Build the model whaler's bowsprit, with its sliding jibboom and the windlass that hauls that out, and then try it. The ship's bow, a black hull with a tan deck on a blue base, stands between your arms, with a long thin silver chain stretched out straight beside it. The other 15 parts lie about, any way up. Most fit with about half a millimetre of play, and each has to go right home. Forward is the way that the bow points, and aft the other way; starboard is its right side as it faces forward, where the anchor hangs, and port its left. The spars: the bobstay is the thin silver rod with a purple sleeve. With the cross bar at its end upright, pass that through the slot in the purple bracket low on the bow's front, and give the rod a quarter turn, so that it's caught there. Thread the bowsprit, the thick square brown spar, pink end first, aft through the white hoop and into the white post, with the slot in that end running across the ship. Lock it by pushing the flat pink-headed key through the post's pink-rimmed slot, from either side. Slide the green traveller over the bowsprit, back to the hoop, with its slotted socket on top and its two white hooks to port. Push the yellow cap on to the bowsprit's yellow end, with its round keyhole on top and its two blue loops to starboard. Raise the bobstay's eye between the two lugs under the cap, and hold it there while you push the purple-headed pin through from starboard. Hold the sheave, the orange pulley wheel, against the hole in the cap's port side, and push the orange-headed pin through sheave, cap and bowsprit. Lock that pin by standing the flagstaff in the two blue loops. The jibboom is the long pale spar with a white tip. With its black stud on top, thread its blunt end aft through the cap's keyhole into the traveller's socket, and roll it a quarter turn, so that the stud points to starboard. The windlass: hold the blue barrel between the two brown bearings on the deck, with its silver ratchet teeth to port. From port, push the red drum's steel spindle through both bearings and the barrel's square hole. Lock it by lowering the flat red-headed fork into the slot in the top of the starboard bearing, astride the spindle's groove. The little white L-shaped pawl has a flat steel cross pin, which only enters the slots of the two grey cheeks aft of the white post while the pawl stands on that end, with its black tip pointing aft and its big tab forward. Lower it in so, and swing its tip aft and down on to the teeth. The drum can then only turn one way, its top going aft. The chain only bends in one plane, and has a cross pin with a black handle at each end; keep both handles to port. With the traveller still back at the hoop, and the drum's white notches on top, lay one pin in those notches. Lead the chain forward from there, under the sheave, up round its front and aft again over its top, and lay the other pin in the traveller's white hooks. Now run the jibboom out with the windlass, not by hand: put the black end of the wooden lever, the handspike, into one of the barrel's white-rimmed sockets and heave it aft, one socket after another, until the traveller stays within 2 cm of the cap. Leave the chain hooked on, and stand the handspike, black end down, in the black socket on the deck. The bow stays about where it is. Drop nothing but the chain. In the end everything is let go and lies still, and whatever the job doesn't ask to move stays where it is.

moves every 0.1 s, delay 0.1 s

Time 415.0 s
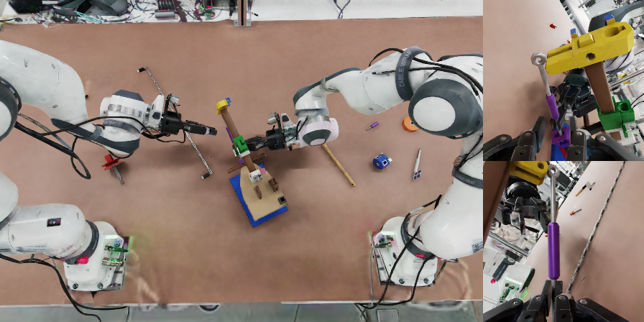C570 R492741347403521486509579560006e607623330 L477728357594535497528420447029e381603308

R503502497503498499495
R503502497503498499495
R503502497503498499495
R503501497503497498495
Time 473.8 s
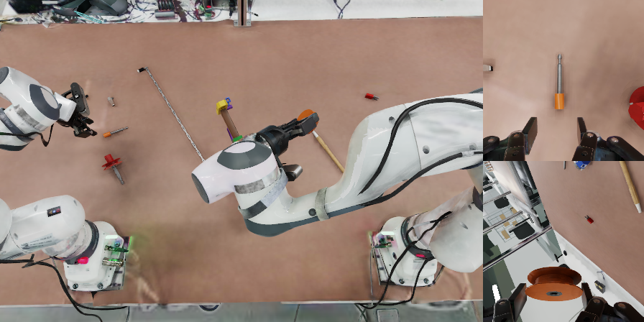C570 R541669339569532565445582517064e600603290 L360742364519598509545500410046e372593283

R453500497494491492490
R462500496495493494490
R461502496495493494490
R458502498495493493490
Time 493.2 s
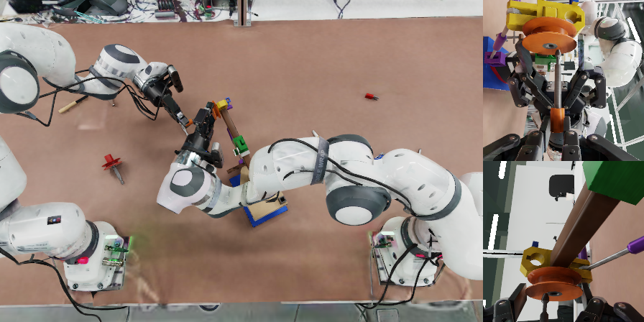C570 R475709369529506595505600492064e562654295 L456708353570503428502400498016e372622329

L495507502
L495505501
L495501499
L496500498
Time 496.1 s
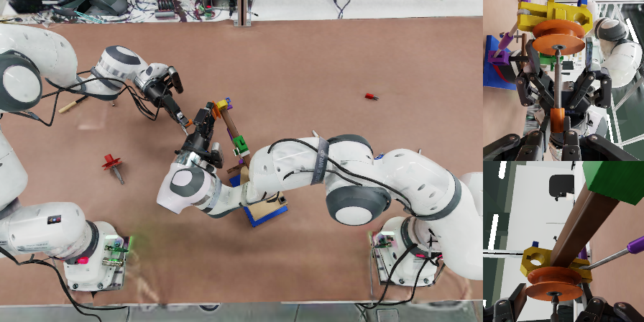C570 R475709369529506595505600492064e562654295 L455709354569502428502400500016e371625331

L509500507
L509500508
L510501508
L511501508
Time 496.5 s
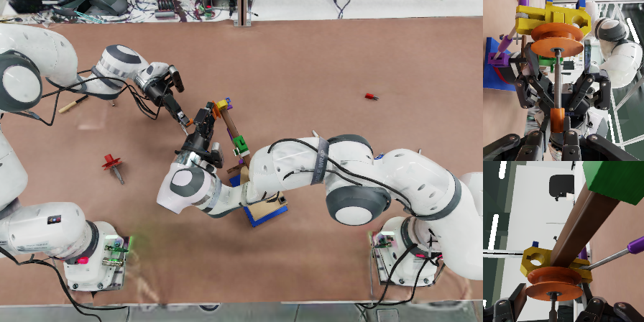C570 R475709369529506595505600492064e562654295 L456709355569502428502400499016e371625331

L511501507
L510501507
L509501506497499499490
L509501505497499499490
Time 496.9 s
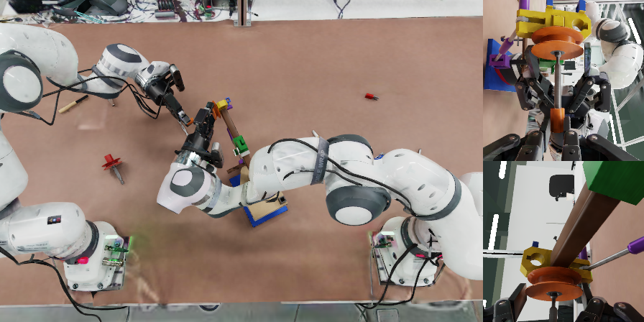C570 R475709370529506595505600492064e562654295 L457709355569503428502400498016e372625331

L508501505497499499490
L508501505497499499490
L508501505497499499490
L507501505
L504501504
L501501502
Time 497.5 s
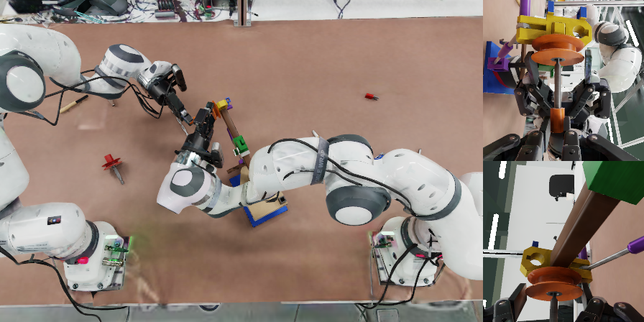C570 R475709369529506595505600492064e562654295 L459709356570501429502400500016e372626331

L498500501
L497499500
L497499500
L497499500
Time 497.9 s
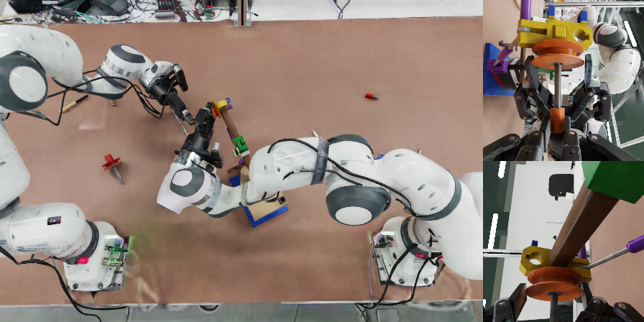C570 R475709369529506595505600492064e562654295 L460710357570500429501400501016e372627332

L497499500
L497500500
L497500500
L497500500
L497500500
L498500500
L500500501
L502500502
L504500503
L505501504
L507501504
L508501504
L509502505
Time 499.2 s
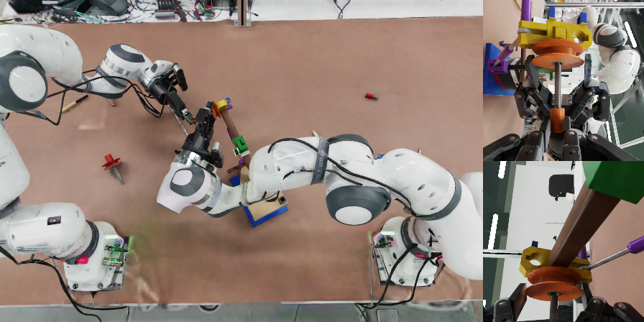C570 R475709370529506595505600492064e562654295 L459709357570501429502400501016e372627332

L511502505
L512502505
L511502504
L510502503
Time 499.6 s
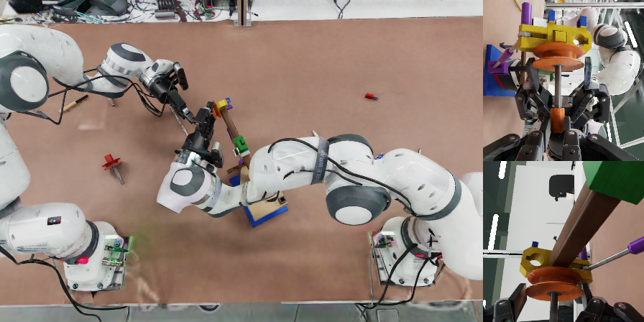C570 R476709370530506595505600492064e562654295 L460709358570501429502400501016e373628333

L509502503
L509502503
R499500498 L509502503
L508502502
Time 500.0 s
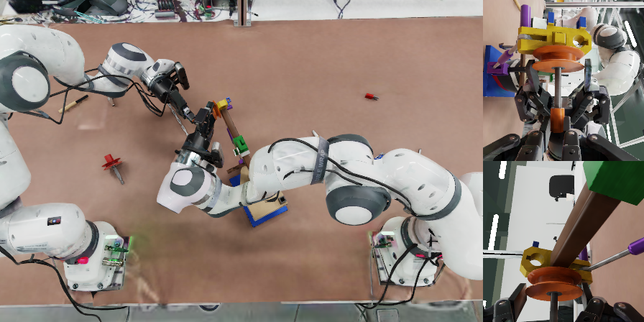C570 R476709370530506595505600492064e562654295 L461709358570500428502400501016e373628333

L505502501
L503502500
L502502500
L501502500
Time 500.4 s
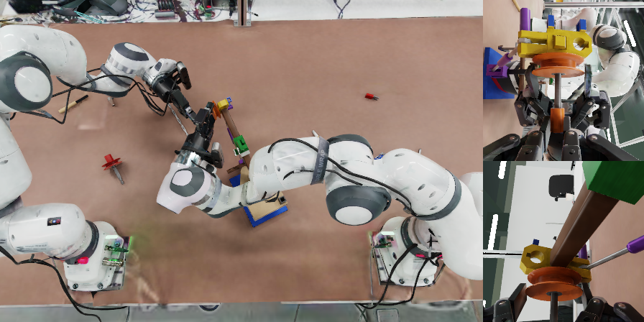C570 R476709369530506595505600492064e562654295 L462709359570500428501400501016e374629334

L501502500
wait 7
L504501501
L508501503
L511501505500499502490
L514500507
L516500508
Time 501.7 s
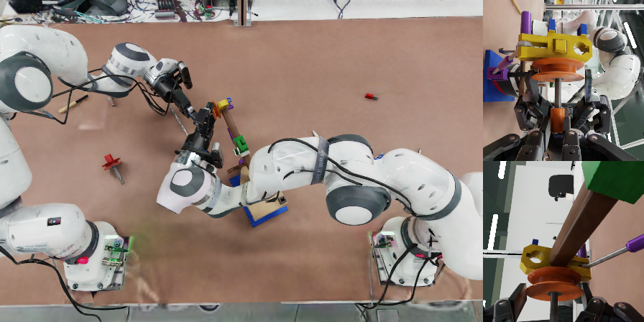C570 R476709369529507595505600492064e562654295 L464710360570500429502400501016e374629334

L517500509500501502490
L515499509
L513500509499501502490
L512500508
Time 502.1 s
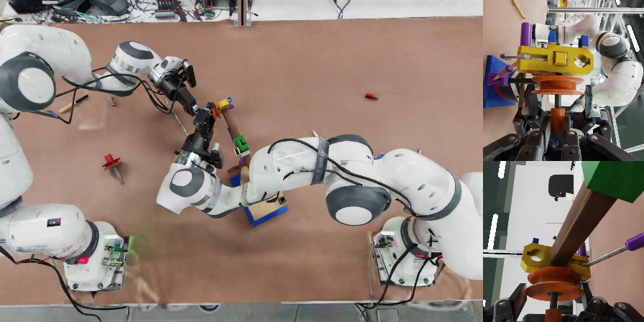C570 R475709369529507595505600492064e562654295 L468709361571502430504400501016e376630334

L510500507
L509501507
L509501507
L510501507
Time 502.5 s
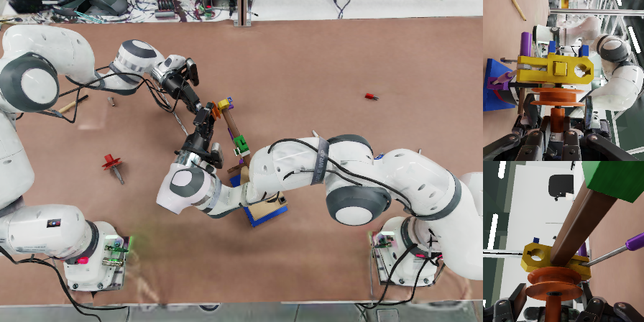C570 R475709369529507595505600492064e562654295 L470709363571503430505400502016e377631335

L509501507
L507501506
L506501505
L505501504
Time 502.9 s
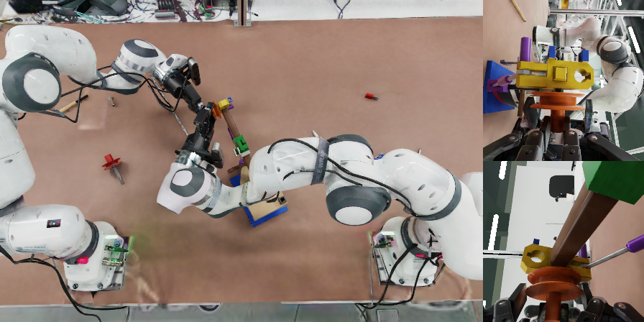C570 R476709369530506595505600492064e562654295 L472709363571503429505400502016e377631335

L504501504
R498500500 L504501504
R498500500 L504501504
R497500499 L504501504
R497500499 L504501504
R497500499 L504501504
R497500499 L504501504
R497500499 L504501504
R497500499 L504501504
R497500499 L504501504
R497500499 L502501503500502499490
R497500499 L501501503501503499490
R497500499 L502500503499503498490
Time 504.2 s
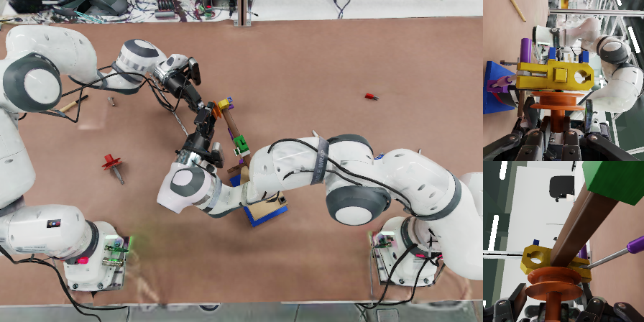C570 R476709370530506595505600492064e562654295 L472709363571502429505400502016e377632335

R497500500 L503499504497503497490
R497500500 L503499504497503497490
R498500500 L503499504497502497490
R498500499 L504500503498502498490
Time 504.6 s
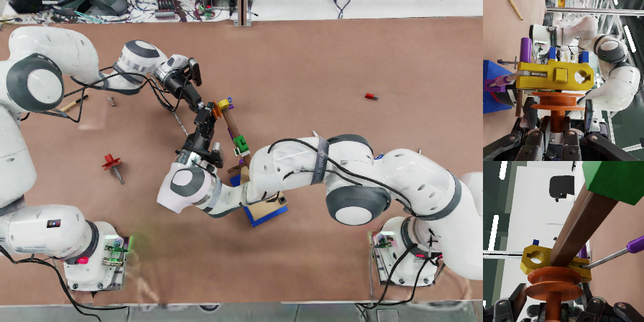C570 R476709370530506595505600492064e562654295 L472709364570499429503400505016e377634336

R498500499 L505500502
R498500499 L505501502501501500490
R498500499 L505502502504501502490
R498500499 L504503502506501503490
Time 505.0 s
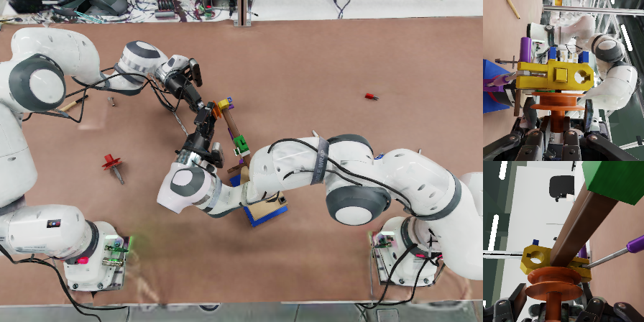C570 R476709370530506595505600492064e562654295 L472709364570498428502400505016e377635337

R498500499 L504504503508501504490
R498500499 L503503504509501504490
R498500499 L503503505510501505490
R498500499 L503501505509501504490
R497500499 L503500504508501504490
R497500499 L503500504505500502490
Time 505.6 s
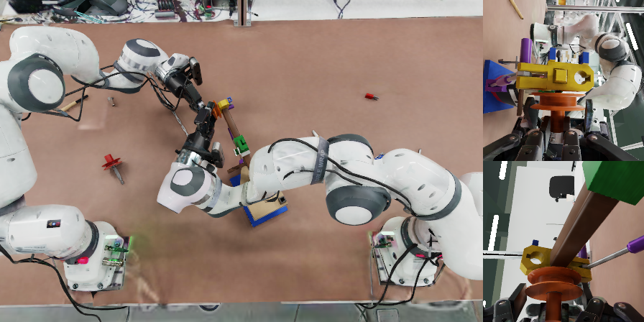C570 R476709370530506595505600492064e562654295 L472709364569501428504400502016e378634336

R497500498 L503499503503500501490
R497500498 L505500503501500500490
R497500498 L507501504
R497500498 L507501504
R497500498 L507501504
R497500498 L507501504
R497500498 L507501504
R497500498 L507501504
R497500498 L507501504
R497500498 L507501504
R497500498 L507501504
R497500498 L507501504
R497500498 L507501504
R497500498 L507501504
R497500498 L507501504
R497500498 L507501504
R497500498 L504502503
R497500498 L501502502502501499490
R497500498 L502501502500501499490
R497500498 L504499503498501498490
R497500498 L504499503497501497490
R497500499 L504499503496501497490
R497500499 L504500502497501497490
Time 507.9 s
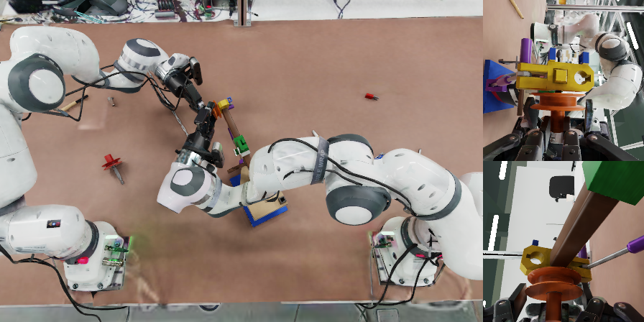C570 R476709370530506595505600492064e562654295 L472709364569501427504400503016e378634337

R497500499 L505500501498501498490
R497500499 L505502501501501500490
R497500499 L505503501503501501490
R497500499 L504504502505501502490
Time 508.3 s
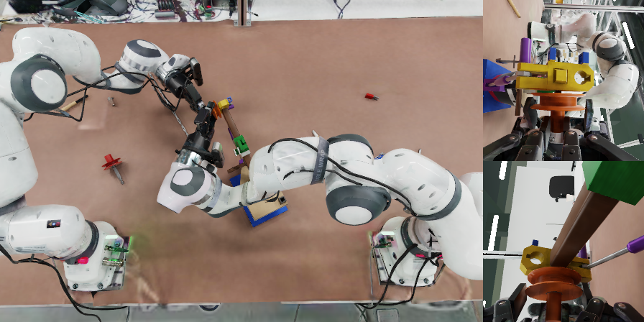C570 R476709370530506595505600492064e562654295 L472709364569499427502400504016e378635337

R497500499 L504505503507501503490
R497500499 L503504504509501504490
R497500499 L503504506510501504490
R497500499 L503502505510500504490
R497500498 L503501505509500503490
R497500498 L503500504506500502490
R497500498 L503499503503500501490
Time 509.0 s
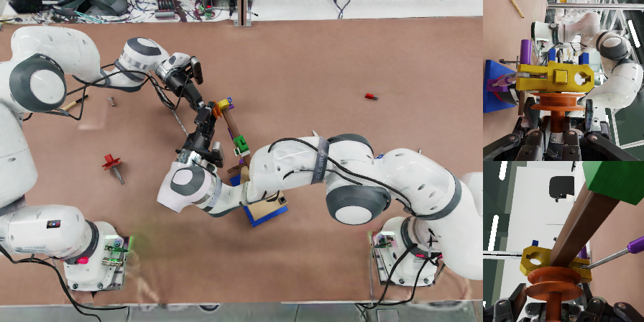C570 R476709370530506595505600492064e562654295 L472710364568502427504400501016e378635337

R496500497 L505501504502500500490
R496500498 L507502504501500500490
R496500498 L507502504
R496500498 L507502504
R496500497 L507502504
R496500498 L507502504
R497500498 L507502504
R496500498 L507502504
R496500498 L507502504
R496500498 L507502504
R496500498 L507502504
R496500498 L507502504
R496500498 L507502504
R496500498 L507502504
R497500498 L507502504
R496500498 L504502502
R497500498 L501502501500499500490
R497500498 L503500502498499499490
R497500498 L504498502497499498490
R496500498 L504498502496499498490
R497500498 L504498502495499497490
R497500498 L505499501496499498490
R497500498 L505500500497499498490
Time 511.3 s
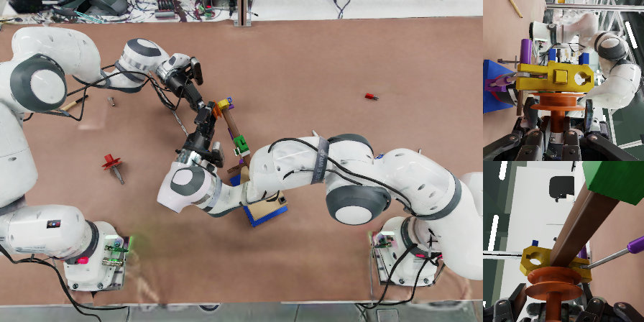C570 R476709370530506595505600492063e562654295 L472709364569500427503400503016e378635337

R497499498 L505502500500500500490
R497499498 L505503500503500501490
R497499498 L505504502505500502490
R497499498 L504505503507500503490
R497499498 L503505504508500503490
R497499498 L503504506510500504490
R497499498 L503502506510500504490
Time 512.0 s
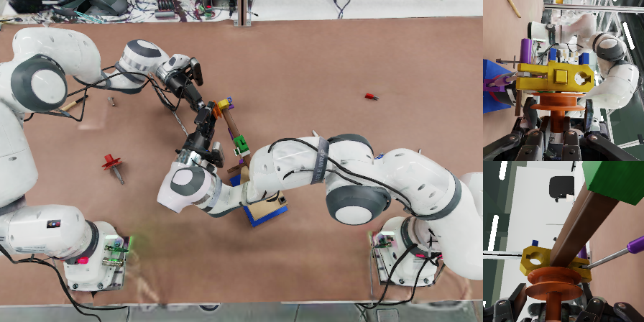C570 R476709370530506595505600492063e562654295 L472709364569499427503400504016e378636337

R497499498 L503500506509500504490
R497499498 L503499505506499502490
R496500497 L503499504503499501490
R496500497 L505500504502499500490
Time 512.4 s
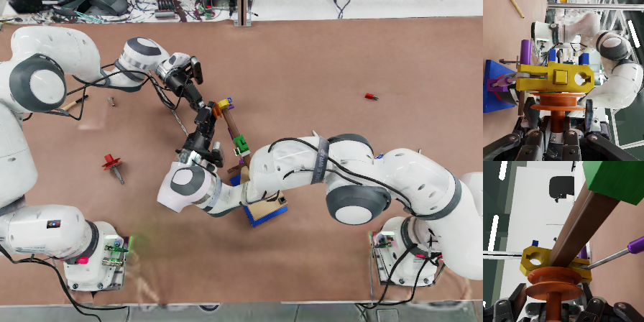C570 R476709370530506595505600492063e562654295 L472709364568502427504400501016e378635337

R496500497 L507502504501499500490
R496500497 L507502504
R496500497 L507502504
R496500497 L507502504
R496500497 L507502504
R496500497 L507502504
R496500497 L507502504
R496500497 L507502504
R496500497 L507502504
R496500497 L507502504
R496500497 L507502504
R496500497 L507502504
R496500497 L507502504
R496500497 L507502504
R498499498 L505502503
R499499499 L502501502
L502501502
R499499499500499500514 L502501502501499500514
R499499499500499500511 L502501502501499500513
R499499499500499500511 L502501502501499500513
R501500500501499500505 L500498499500500499505
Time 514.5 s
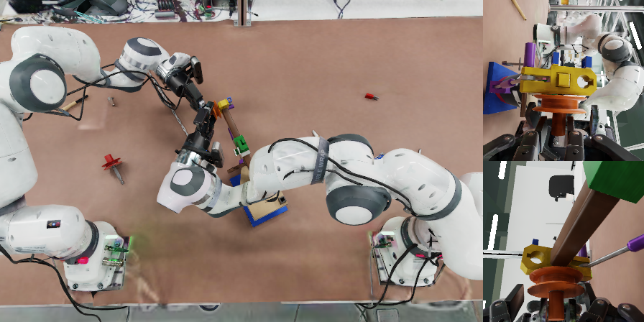C570 R475709369529506595505600492072e562654295 L473711365569503428505400500026e378635337

R505504505 L497494497
R507506508 L496494497
R507506508 L496494497
R506505507 L496494497
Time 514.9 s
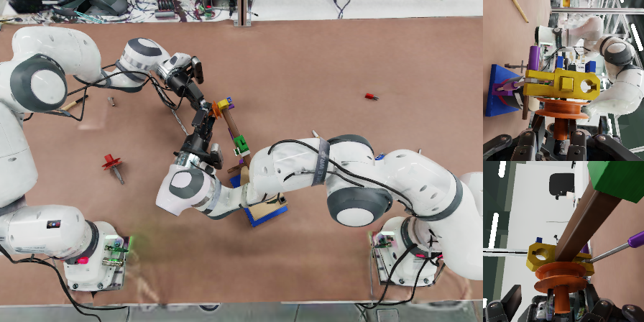C570 R475708369529506596505600492074e562653294 L473711365570504428505400500029e378635337

R504503505 L496495497
R503502502 L497496498
R503502502 L497497500
R503502501 L497498500
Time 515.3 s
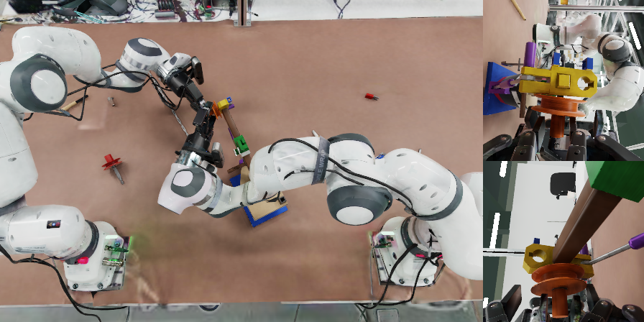C570 R475709370528505596505600493074e563653295 L473710365569502427505400501029e378635337

R503502501 L498498501
L498499501
R498498496
R497498496
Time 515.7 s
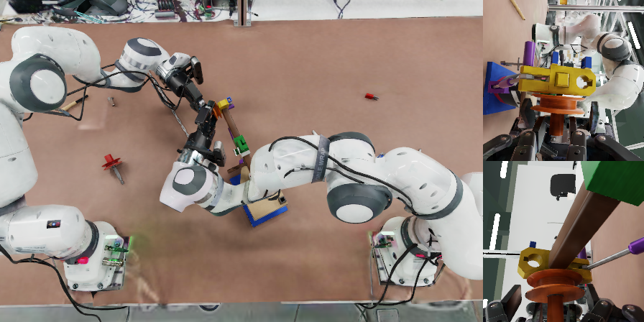C570 R477710371529505596505600493074e563653296 L472710365569502428504400501029e378635337

R497498496
R498499496
R499499497
hold
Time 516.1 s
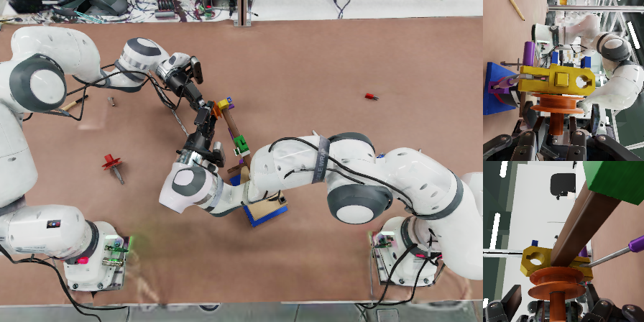C570 R476709370528505596505600493074e563653295 L472710365569502428504400501029e378635337

hold
hold
hold
hold
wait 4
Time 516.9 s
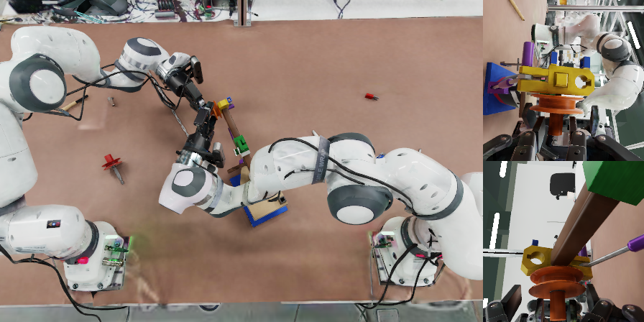C570 R476709370529506596505600493074e563653295 L472710365569502428504400501029e378635337

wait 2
R498500496 L496501498
R496500491 L491502496
R495499486 L487503494
R493499481 L484504492
R492499479 L482504491
R492499479 L481505490
R494494479499502502500 L484504491
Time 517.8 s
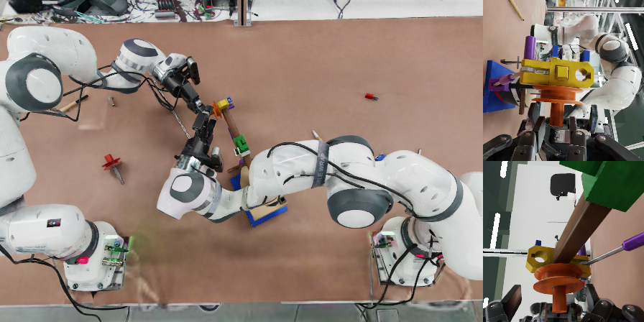C570 R475708365528505596505600493074e562653293 L469710364570501429503400502029e376634336

R496490478498504504500 L488504491
R499481476497506507500 L491504492
R502474475497508510500 L493504493
R510467481497509512500 L494505493501502502472
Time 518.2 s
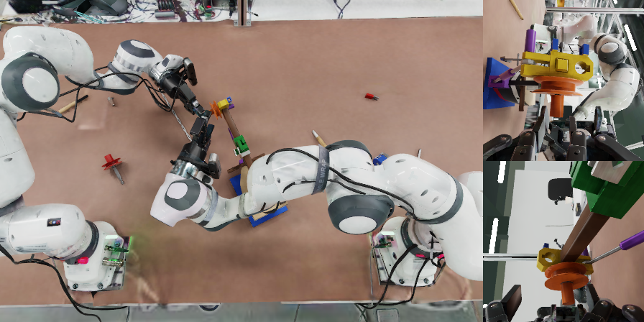C570 R475705359532508595501600492074e562652290 L468710364570500429502400502029e375633336

R518464487497509513500 L494505494501502502472
R518470494498507511500 L495504495501502501474
R526473498498508511468 L496503497501501501489
R533477499498508511468 L498502498
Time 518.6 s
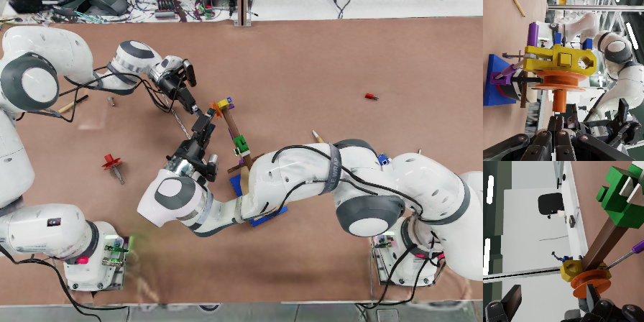C570 R479694354540515591488599489073e563646289 L466711363569501428503400502000e375632336

R538479499499509511469
R543480498500509511486
R546481497500509511500
R547483496501509511500 L502501500
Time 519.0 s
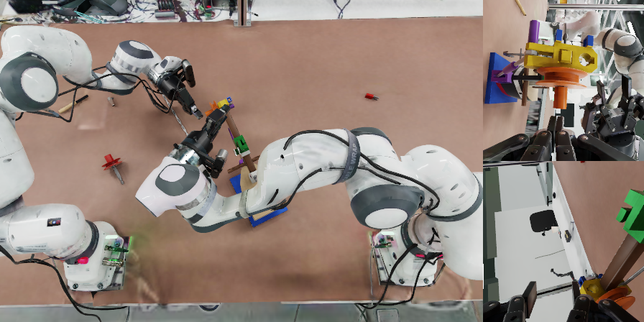C570 R490687354548522585475596489042e568637292 L466711362569502428504400501001e375632335

R549486496501510511500
R551489496502510512500
R547492496502510511500
R548494496502510511500
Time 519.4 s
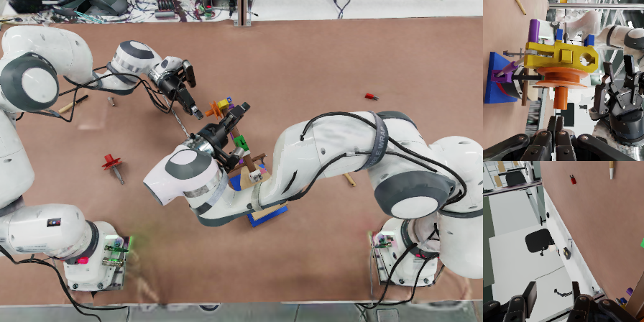C570 R503683354556529578462592493042e575626295 L466711362569502428504400501001e375632335

R549496496503511511500
R545497497503510510500
R545498498503511511500
R546500498503511512500
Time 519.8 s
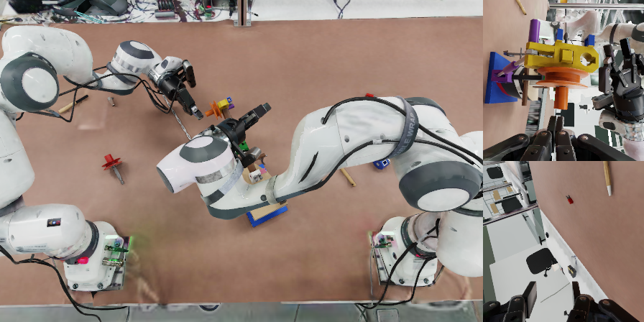C570 R518681353563535570451587501042e583618296 L466711362569502428504400501001e375632335

R539501498503510511500
R541501499504510511500
R543501498504512512500
R537502498504510511500
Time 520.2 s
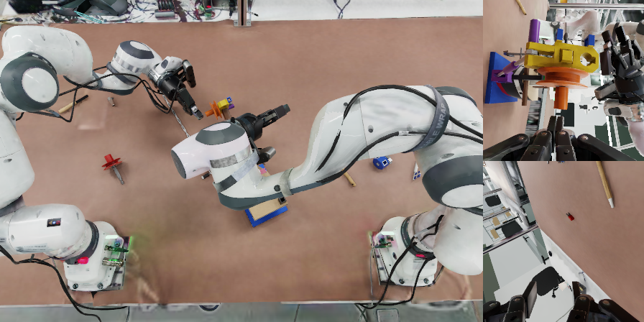C570 R532681352570541559443581512042e591610297 L466711362569502428504400501001e375632335

R539501498504511511500
R542501498505512512500
R534501498504510510500
R537500499505511510500
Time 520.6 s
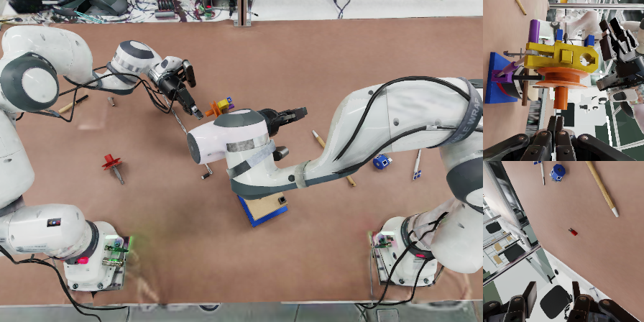C570 R543681351573545551438575522042e598606296 L466711362569502428504400501001e375632335

R541500499506513511500
R533501499505511509500
R537501500506512510500
R540501500506514511500
